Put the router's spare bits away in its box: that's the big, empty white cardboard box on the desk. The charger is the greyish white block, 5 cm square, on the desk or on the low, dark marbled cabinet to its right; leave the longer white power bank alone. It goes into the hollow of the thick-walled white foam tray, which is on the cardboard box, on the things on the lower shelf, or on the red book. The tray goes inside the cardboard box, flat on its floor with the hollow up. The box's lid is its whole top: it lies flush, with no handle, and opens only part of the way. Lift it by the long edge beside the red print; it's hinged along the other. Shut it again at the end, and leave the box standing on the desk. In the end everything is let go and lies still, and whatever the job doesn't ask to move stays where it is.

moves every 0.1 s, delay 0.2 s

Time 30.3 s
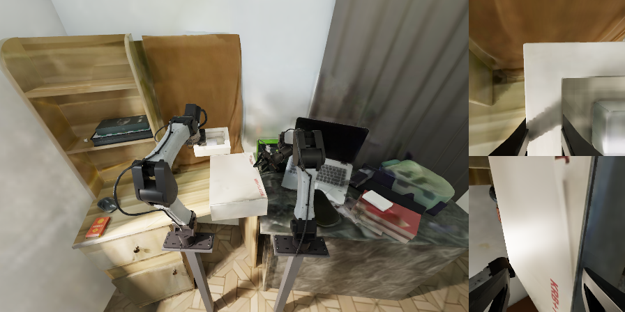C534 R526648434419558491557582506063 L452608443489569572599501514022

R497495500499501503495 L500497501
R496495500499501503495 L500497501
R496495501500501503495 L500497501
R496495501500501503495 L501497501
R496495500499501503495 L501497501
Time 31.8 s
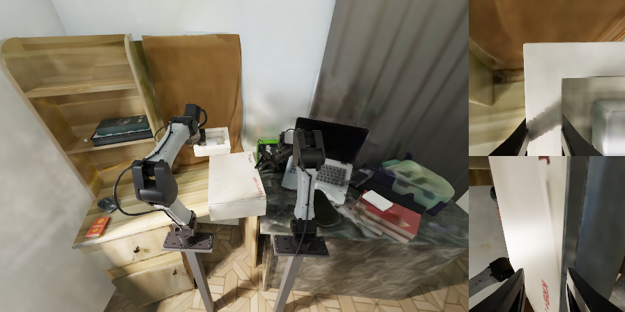C534 R526647434418557491557582506037 L452608443489569572599501514022

R498498500 L500497501
R499499500 L500497501
L500497501
L501497501
L501497501
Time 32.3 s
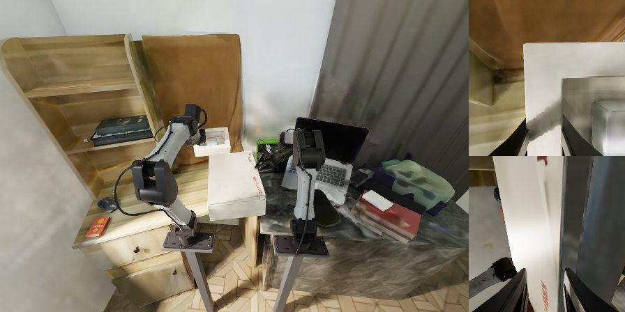C534 R526646435417555491555583506033 L452608443489569572599501514022

L500497501
L500497501
L500497501
L501497501
L501497501
L500497501
L500497501
L500497501
L500497501
L501497501
L501497501
R500501500500500499514 L501497501
R500501500500500499514 L500497501
R500502500500500499507 L500497501
R501503500 L500497501
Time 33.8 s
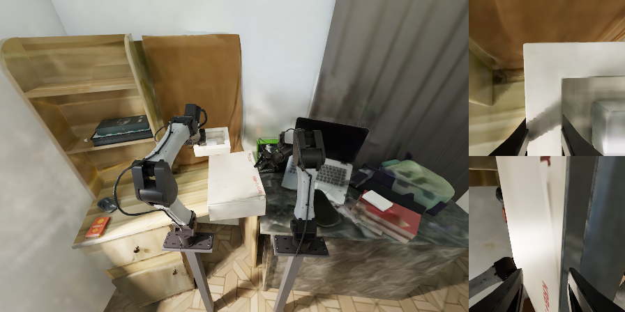C534 R525646435417554491554584506043 L452608443489569572599501514022

R501503500 L500497501
R501503500 L501497501
R497505500 L501488499503501499490
R492506500499501498500 L500480498505502498490
R490507498 L499478496505502498490
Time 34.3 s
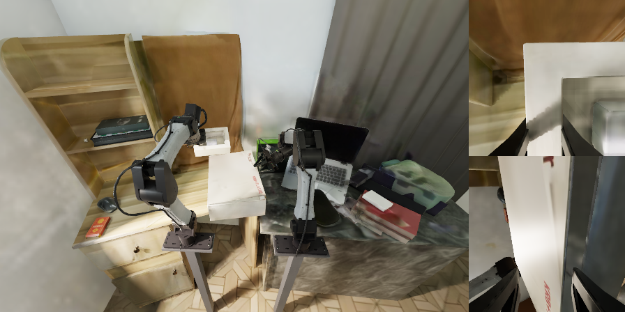C534 R525645435416554491553584506046 L452607443489568572599501514022

R492508495496502499500 L498482494504502498490
R494489497496504501500 L497498495499501500490
R494470500497505503500 L497513497495500502490
R493455500499506504500 L498515499494500502490
R491445501502507505500 L499515499495501501490
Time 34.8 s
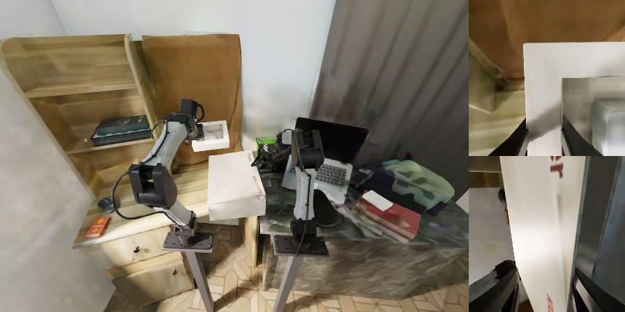C534 R522645436416553492553585506046 L451600442489563577599498515022

R488444499501507505500 L499514499495501501490
R486447498500507504500 L499514499495501501490
R484451497499508503500 L499515499495501501490
R483453496498508501500 L499514499495501501490
R481454497499509500500 L499514499495501501490
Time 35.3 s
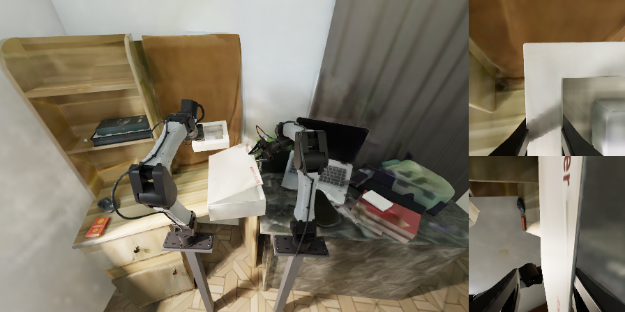C534 R518626437412548500548588506046 L451600442489563577599499515022

R480457498500509498500 L499514499495501501490
R483464497501508498500 L500514499495501501490
R485471498502506498500 L500514499495501501490
R494488498499505498500 L500514499495501501490
R499500498497504498500 L500514499495501501490
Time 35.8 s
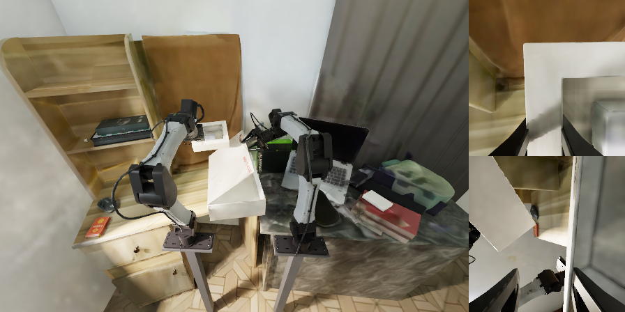C534 R509609435411546506546588508047 L451600442489563577599499515022

R501501498498503499500 L500514499495501501490
R501500497 L500514499495501501490
R500500497 L500514499495501501490
R500500497 L500513500496501501490
R500500497 L501510500497501501490
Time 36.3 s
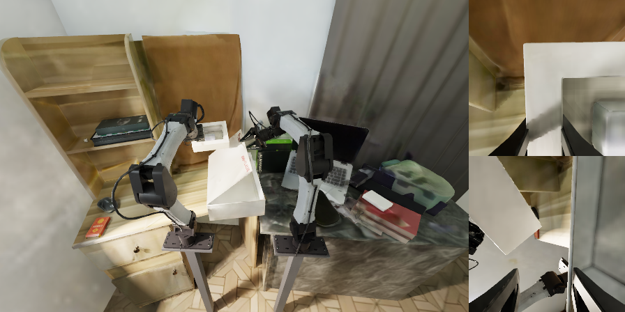C534 R508608435412547507548588505047 L451601442489564576599499515022

R500500497 L501506501
R500500497 L501504500
R501500496 L501503500
R501500497 L501504501
R500500498 L501503501
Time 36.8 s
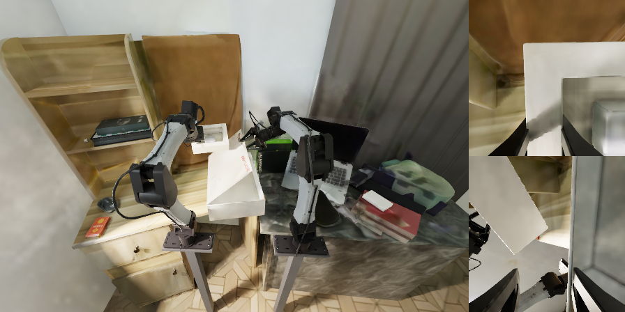C534 R508608435412547508548588505047 L451603442489565575599500515022

L501503501
L501503501
L501503500
L501503501
L501503501
L501502500
L501502500
L501502500
L501502500
R506496500501498501500 L501502500
R513491500502497502500 L501502500
R523487504505498501500 L501502500
R530484510508499500500
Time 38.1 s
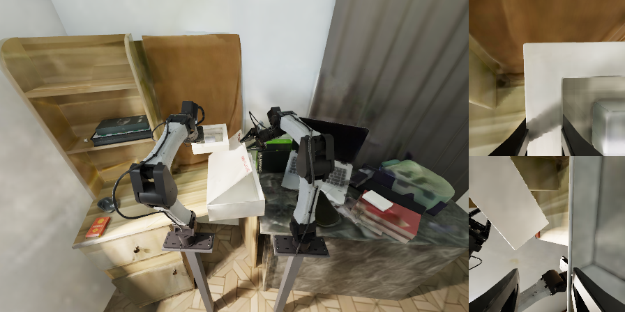C534 R508608433412548506548588502047 L451603442489566574599501515022

R536486511511500489500
R540491511513501479500
R527494510518502468500
R515497509521504461500
R501499510522507458500
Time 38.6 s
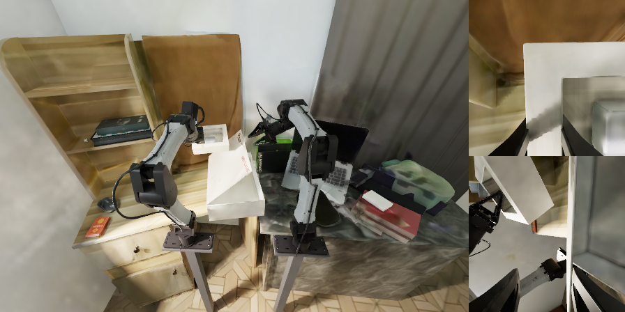C534 R518598429416554509555584506047 L451603442488566574599501515022

R494496510523510458500
R491491514526515461500
R490488518528519464500
R486490522529523467505
R483490527530525470505
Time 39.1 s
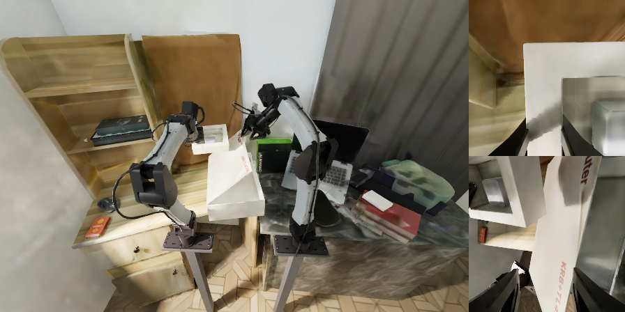C534 R509593426445578529583547529047 L451603442488566574599501515022

R481494531530526473500
R478498535529526476500
R480512539524523479500
R481520541521519483500
R493525540513514487500
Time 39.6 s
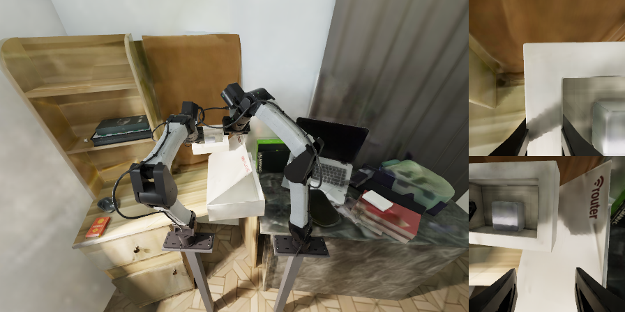C534 R492590427473574562595512528051 L451603442488566574599501515022

R501532536505509489500
R506521526502507492500
R509510518503506494500
R509506515503506494500
R509507515503506494500
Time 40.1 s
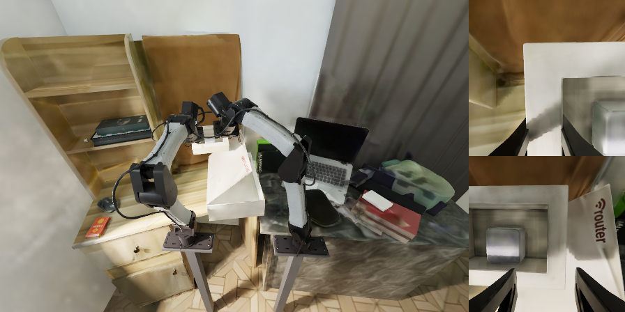C534 R485594434481566572598505521051 L451603442488566574599501515022

R509507514502506494500
R509507514502506494500
R509507514502506494500
R509507514502506494500
R509507514502506494500
R508506513502505494500
R505504510502503496500
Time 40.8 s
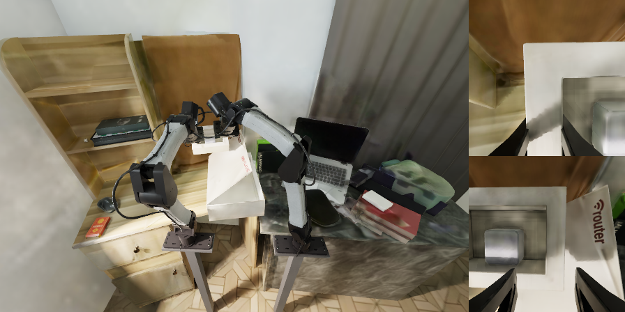C534 R486594435483566573598504520051 L451603442488566574599501515022

R502500506502502498500
R502498504
R501498503
R501498503
R500498503
